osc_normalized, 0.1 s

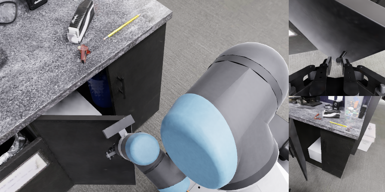R 553 169 -134, 48 -8 -87, -15 -99 0, 22. Camera 213 376 798, 39 -36 -85, -68 -73 0

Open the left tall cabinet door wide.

[-0.021, 0.023, -0.002, -0.002, 0.001, -0.028, 0.49]
